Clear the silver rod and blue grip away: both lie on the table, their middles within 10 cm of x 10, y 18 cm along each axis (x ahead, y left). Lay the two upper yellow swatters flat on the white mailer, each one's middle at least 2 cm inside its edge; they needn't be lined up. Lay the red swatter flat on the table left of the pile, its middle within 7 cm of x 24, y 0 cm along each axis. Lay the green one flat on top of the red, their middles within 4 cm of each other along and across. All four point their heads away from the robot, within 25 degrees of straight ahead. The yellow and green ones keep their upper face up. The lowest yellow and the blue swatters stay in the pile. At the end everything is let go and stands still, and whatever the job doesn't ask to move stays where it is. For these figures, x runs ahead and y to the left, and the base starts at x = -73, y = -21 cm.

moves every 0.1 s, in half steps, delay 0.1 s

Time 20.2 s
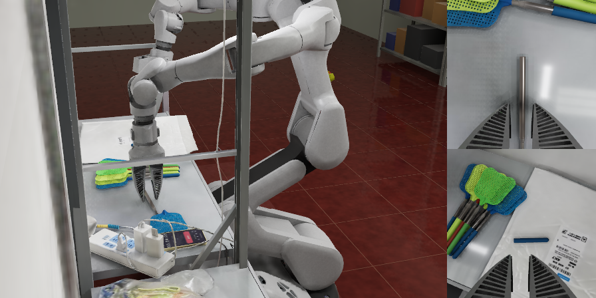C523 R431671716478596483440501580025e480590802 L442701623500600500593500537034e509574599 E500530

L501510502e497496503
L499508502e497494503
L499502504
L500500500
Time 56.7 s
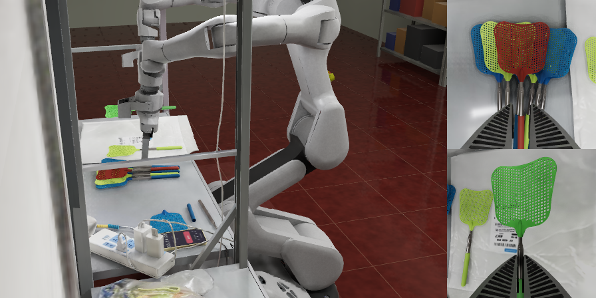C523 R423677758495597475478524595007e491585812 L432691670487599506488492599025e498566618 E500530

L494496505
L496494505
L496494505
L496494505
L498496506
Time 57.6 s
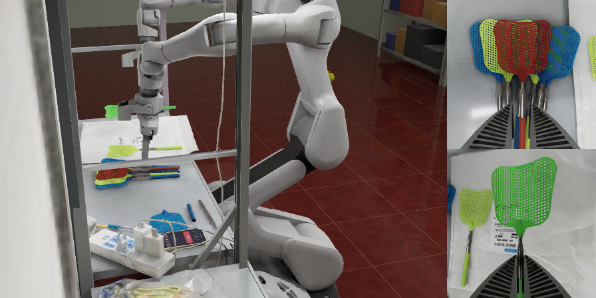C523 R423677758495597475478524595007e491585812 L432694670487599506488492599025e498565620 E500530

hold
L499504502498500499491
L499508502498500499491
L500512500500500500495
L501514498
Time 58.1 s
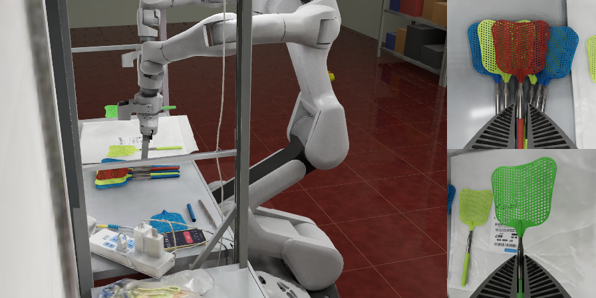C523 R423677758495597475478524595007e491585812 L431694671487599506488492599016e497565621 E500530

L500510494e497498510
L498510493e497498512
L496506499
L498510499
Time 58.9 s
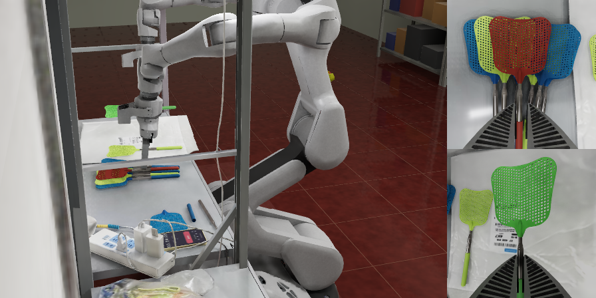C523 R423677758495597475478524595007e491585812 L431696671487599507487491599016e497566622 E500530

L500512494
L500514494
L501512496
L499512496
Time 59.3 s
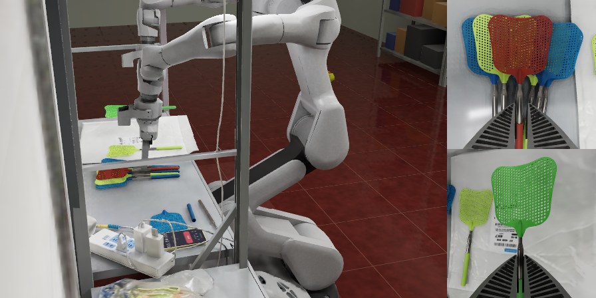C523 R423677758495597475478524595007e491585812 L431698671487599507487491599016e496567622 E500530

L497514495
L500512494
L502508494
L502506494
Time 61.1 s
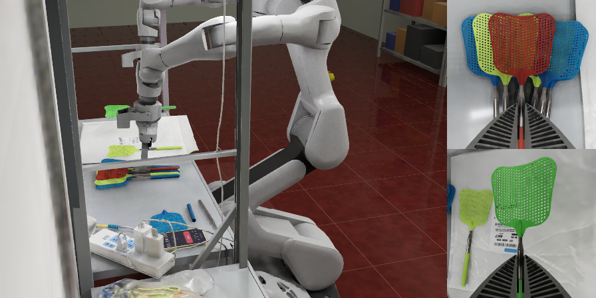C523 R423677758495597475478524595007e491585812 L430700670488599506488493599007e496568623 E500530

L502486501
L498472499
L496460501
L496450501
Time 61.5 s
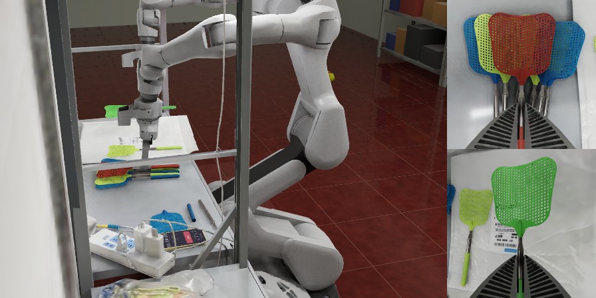C523 R423677758495597475478524595007e491585812 L431697671488599506488493599007e497566623 E500530

L498444499
L498462499
L498484499
L499496502
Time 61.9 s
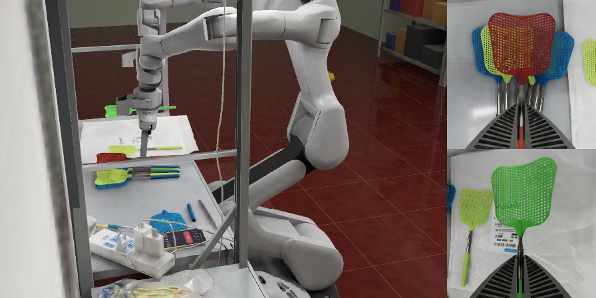C523 R423677758495597475478524595007e491585812 L431689670487599506488493599007e498562621 E500530

hold
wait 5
L505500491
L507500483500498500493
L519502457498494499493
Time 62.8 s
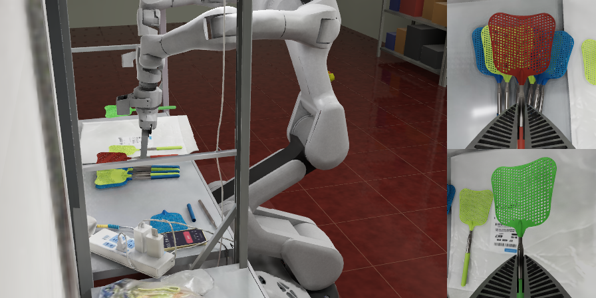C523 R423677758495597475478524595007e491585812 L431689670488599506488492599007e498561620 E500530

L527504437496490499493
L539506407496488499493
L547506389496486499493
L548506377494482500493
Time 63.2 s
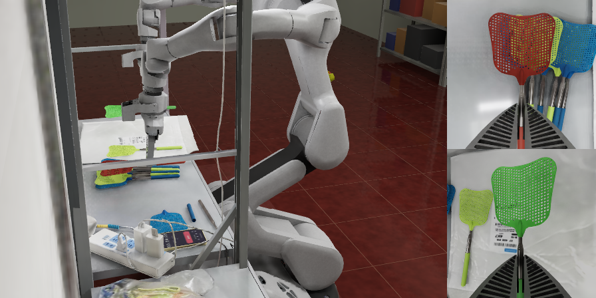C523 R423677758495597475478524595007e491585812 L439690656489599503481495598007e503559611 E500530

L548504377494482500493
L537526409496488501493
L523546436498492501493e517508478
L514552473e498510499
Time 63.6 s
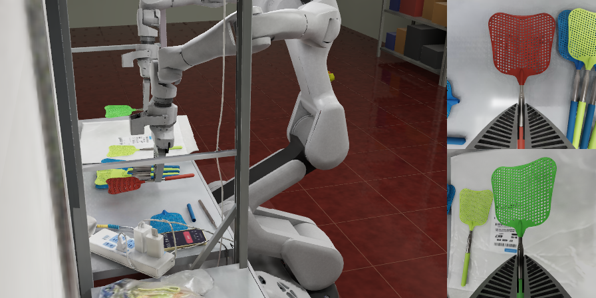C523 R423677758495597475478524595007e491585812 L447694635490599498471498596007e512558598 E500530

L498538491
L496528499
L501524498
L499514498
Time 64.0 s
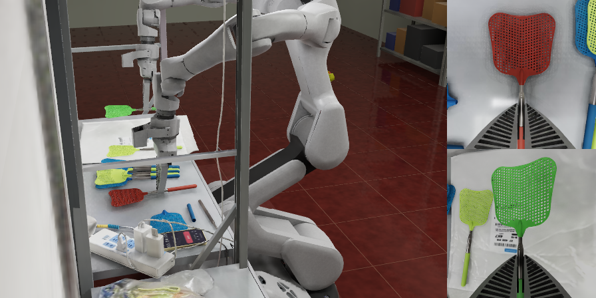C523 R423677758495597475478524595007e491585812 L449701633489599499470498596007e511561598 E500530

L499508498
L499504498
L499504498
L499504498
L499504498
hold
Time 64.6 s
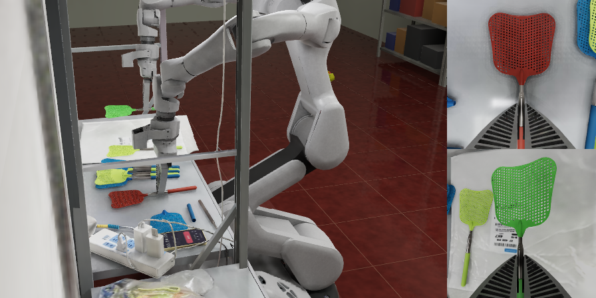C523 R423677758495597475478524595007e491585812 L448702633489599498470498596007e511561599 E500530

hold
hold
hold
L500500500500500500519
L500500500500500500519
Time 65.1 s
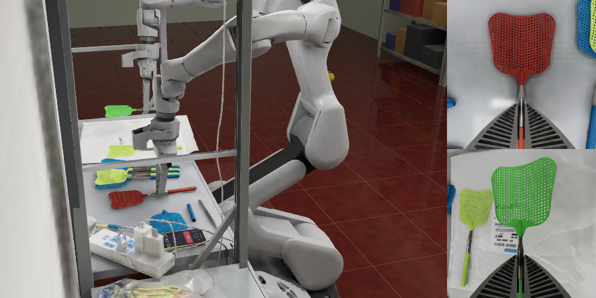C523 R423677758495597475478524595007e491585812 L448702633489599498470498596008e511561599 E500530

L500500500500500500516
hold
hold
hold
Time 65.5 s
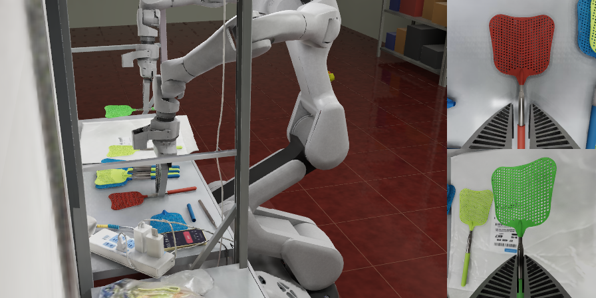C523 R423677758495597475478524595007e491585812 L448702633489599498470498596025e511561599 E500530

hold
R503502490 L500490500
R504502480 L500482500
R511504449 L505456489500502500500
R515506425499500498494 L513438483500506500500
R522510396497500497494 L529436444500516500500
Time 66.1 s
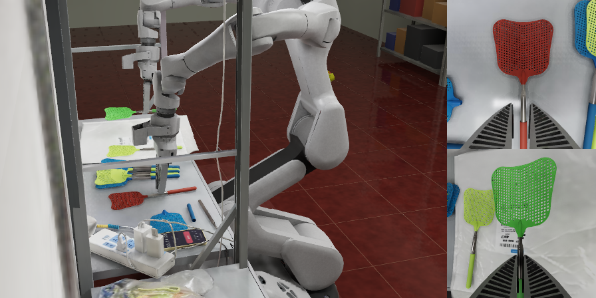C523 R423678753495597475478524595007e491585812 L448699632489599498471499596025e512559598 E500530

R525512378496500499494 L546442407499526502500
R529514369497500497494 L552446392499530502500
R533516370497500497494 L553446395499530502500e590474449
R533518372497500497494 L544456411499524502500
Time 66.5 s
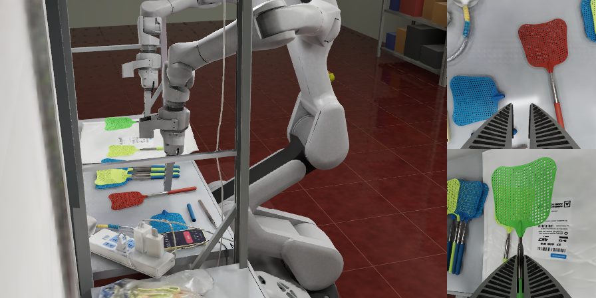C523 R428679727496596472480527594007e485585806 L457687613488599499491500600025e527552588 E500530

R535518373497500495494 L535462429499518502500
R533518372497500495494 L526474453500512500500
R534518368497500497494 L519480470502508501500
R534516368497500497494 L506488485
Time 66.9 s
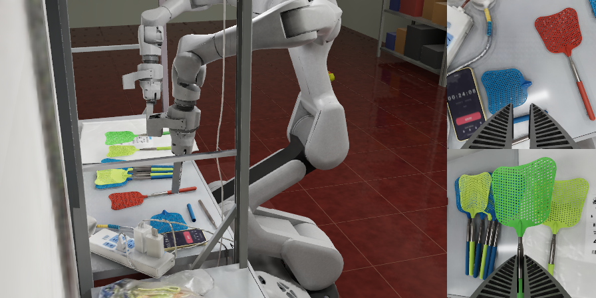C523 R433682701498595469481530594007e475585796 L464681600487599500504500600025e538550582 E500530

R534516368497500497494 L503494497
R532516368497500497494 L500496500
R532514368497500497494 L500496500
R532516368497500497494 L500496500
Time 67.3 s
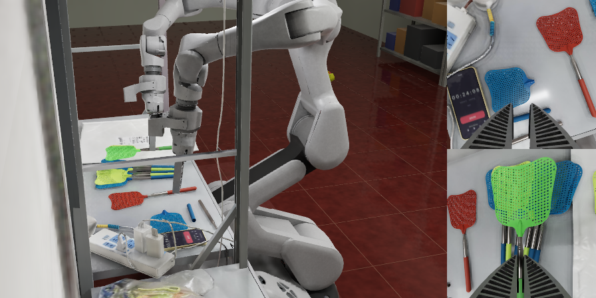C523 R439685675499594467482532593007e467587780 L465681599487599501504500600025e540550581 E500530

R532516368495500496494 L499496502
R534516368
R534516366497502497494
R530522394497502497494e506550412
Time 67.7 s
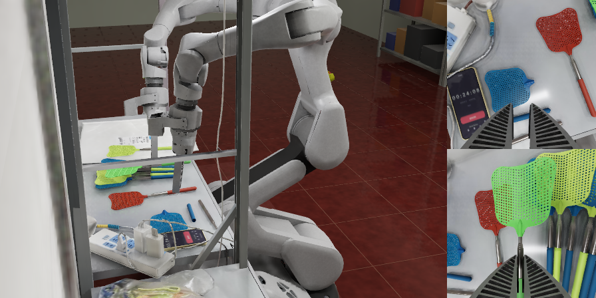C523 R444687648500593464484535592007e463592761 L465680599486599501505500600025e540550581 E500530

R527530422e513556433
R516544465
R510540488
R501522498
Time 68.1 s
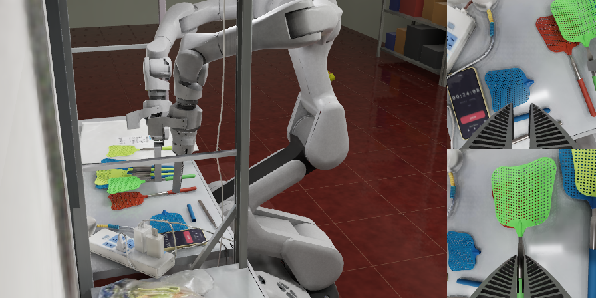C523 R447693635501593463485536592007e464599749 L465680599486599501505500600025e540550581 E500530

R502510501 Le496492505
R500504500 Le496492505
R500504500 L496496501
R499504502 L499500502
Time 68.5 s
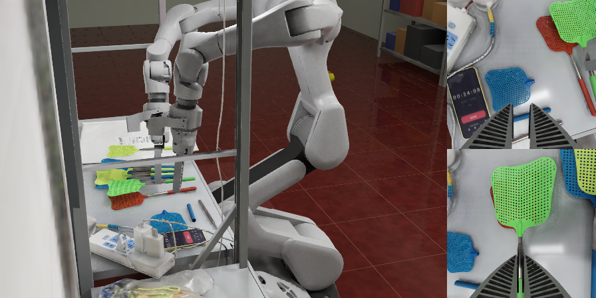C523 R448694635501593463485536592007e465600748 L465680599486599500505500600025e540549581 E500530

R501504502
hold
hold
hold
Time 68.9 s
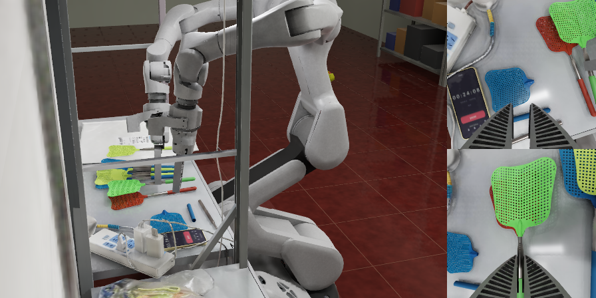C523 R447694635501593463485536592007e465601748 L465680599486599501505500600025e540549581 E500530

hold
R500510500501502498494
R502518499501504496494
R502524499501504496494
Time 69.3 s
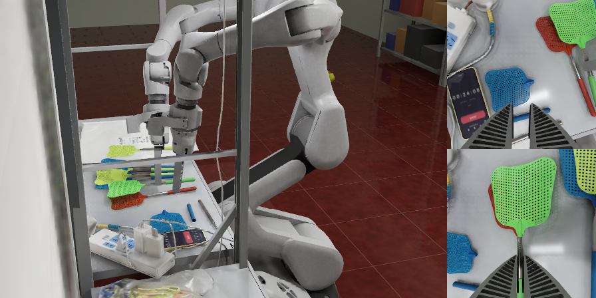C523 R447696635501593463486536592007e465601748 L465680599486599501505500600025e540549581 E500530

R502524499
R502520501
R500514500e509524498
R500508500e507520498
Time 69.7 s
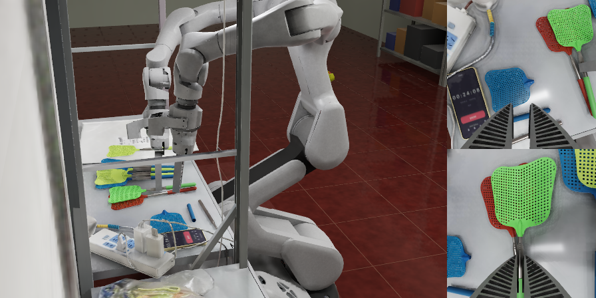C523 R448700635502593464487536592007e466603747 L465680599486599501505500600025e540549581 E500530

R501504502
hold
hold
R498500499501502498518
R498500499501502498518
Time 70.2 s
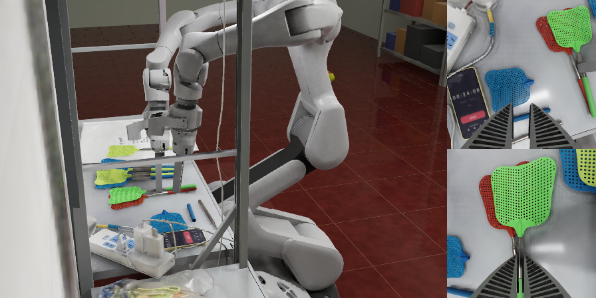C523 R448701635502593464487536592008e466606747 L465680599486599501505500600025e540549581 E500530

R500498500500500500514
R503496497
R501496498
R499496498
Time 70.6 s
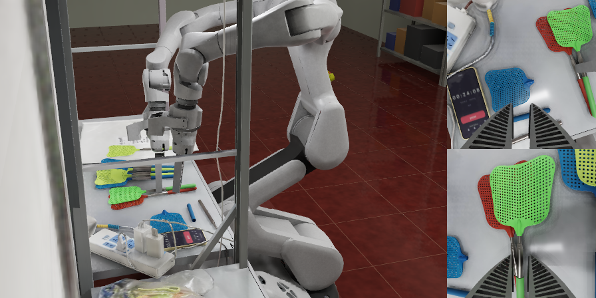C523 R448701636502593464487536592022e466606747 L465680599486599501505500600025e540549581 E500530

hold
R498490499
R499482502
R497462512
R492446521502502501500
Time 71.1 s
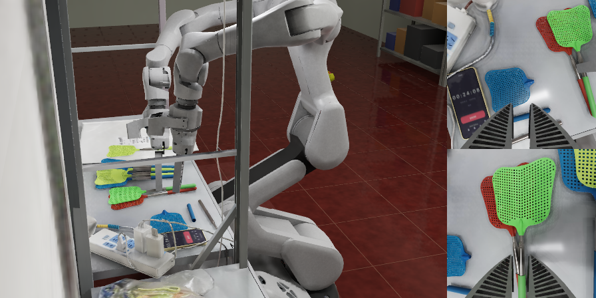C523 R448698636502593464487536592022e466604748 L465680599486599501505500600025e540549581 E500530

R468458560509502505500
R450476594514502508500
R443492611516502509500
R442500614518502509500
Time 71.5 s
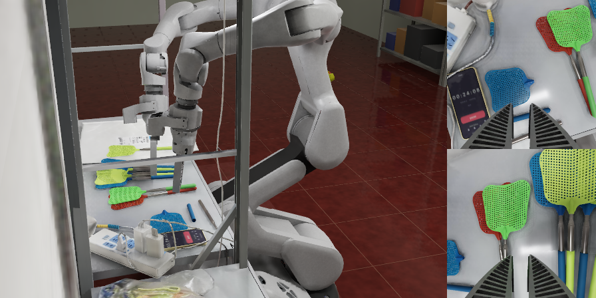C523 R442691649499595470487530595022e464599755 L465680599486599501505500600025e540549581 E500530

R450506594514502508500
R461508570510500507500
R479520538507500504500
R490528512
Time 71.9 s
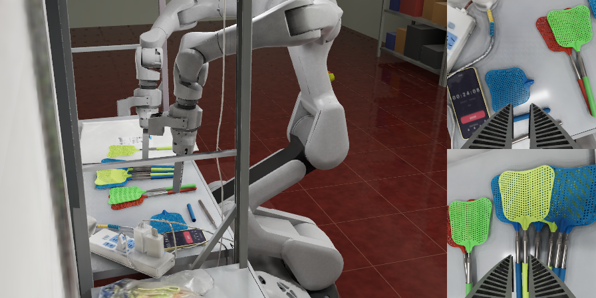C523 R434692664494597478487521597022e463596762 L465680599486599501505500600025e540549581 E500530

R497524503e498490493
R501514504e497486497
R494496498
hold
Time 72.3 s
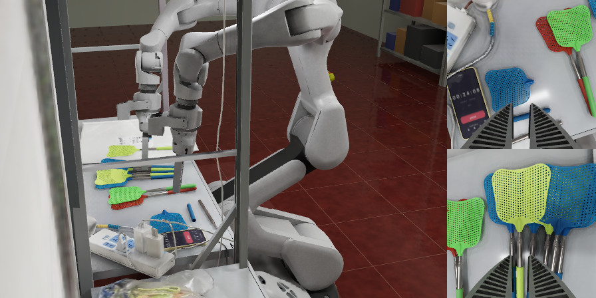C523 R433695666493598479487520597022e463595762 L465680599486599501505500600025e540549581 E500530

hold
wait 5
R498504499500500500492
R499508498500500500492
R501512498
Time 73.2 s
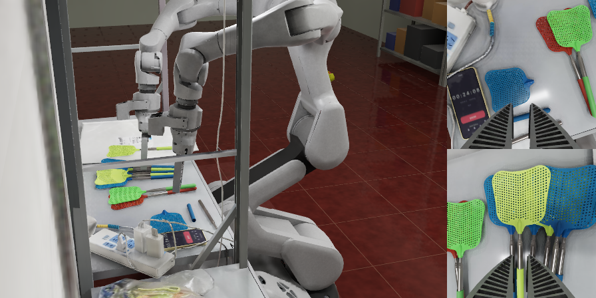C523 R432695665493598479487520597019e463595762 L465680599486599501505500600025e540549581 E500530

R502514499
R502514501e497490495
R500514500e498488493
R495502494
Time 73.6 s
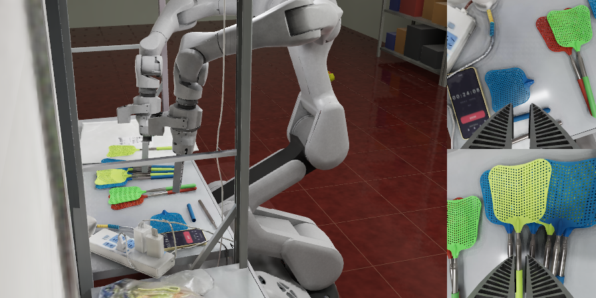C523 R433698665494598480487520597014e463595761 L465680599486599501505500600025e540549581 E500530

R497506495
R499510498
R500508500
R502510501
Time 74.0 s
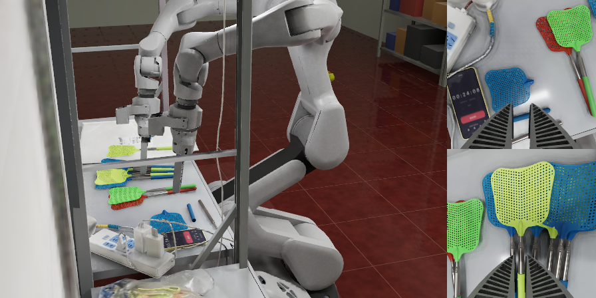C523 R432699664493598479488520597014e463594760 L465680599486599501505500600025e540549581 E500530

R502514501
R502512501
R501512502
R500512500
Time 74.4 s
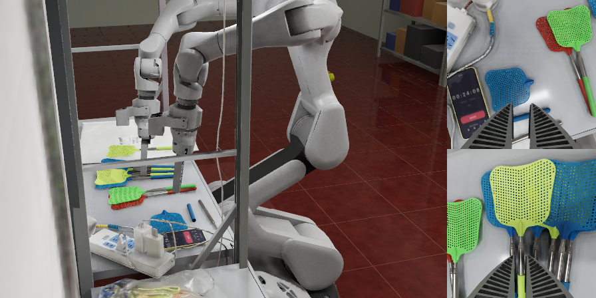C523 R432700664493598479488520597014e463595759 L465680599486599501505500600025e540549581 E500530

R499510502
R501508502
R501506502
R501504502
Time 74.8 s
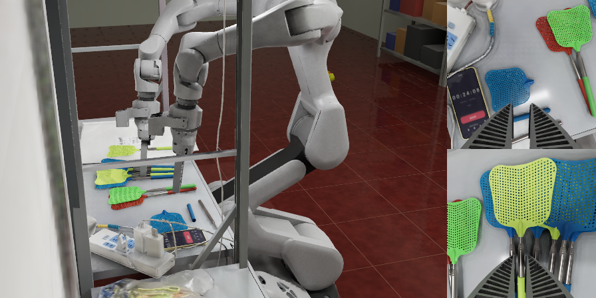C523 R432701664493598479488520597014e463595759 L465680599486599501505500600025e540549581 E500530

R501504502
R501504502
R501504502
R500500500
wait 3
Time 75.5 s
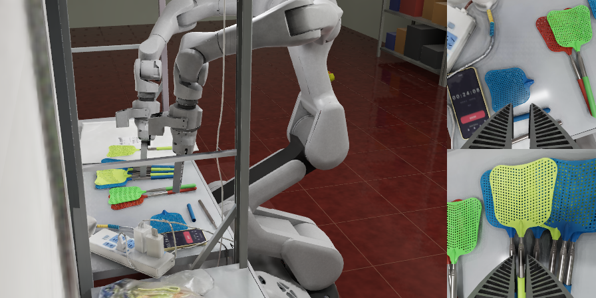C523 R432701663493598479487520597014e463595759 L465680599486599501505500600025e540549581 E500530

hold
R500500500500500500486
R500500500500500500486
R499500502500500500494
R499500502500500500494
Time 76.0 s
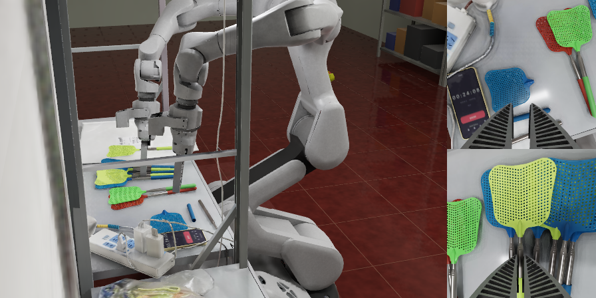C523 R432701664493598479487520597007e463595759 L465680599486599501505500600025e540549581 E500530

R500500500500500500494
R500494500
R500486500
R500472500
R501456496
R502446494
R500440494
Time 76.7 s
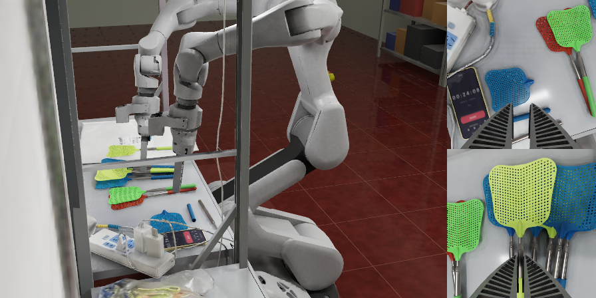C523 R432696664493598480487519597007e463593760 L465680599486599501505500600025e540549581 E500530

R498460493
R499482496
R503492497
R503492497
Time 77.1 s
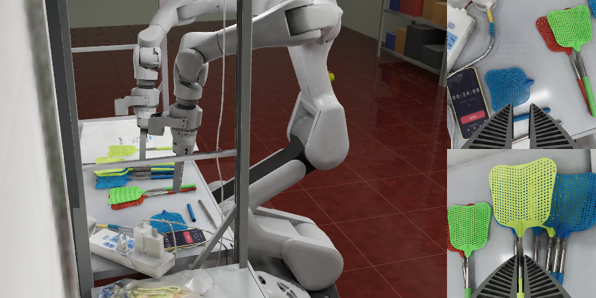C523 R432691664493598480487519597007e462590760 L465680599486599501505500600025e540549581 E500530

R501494496
R501494496
R501494496
R501496496
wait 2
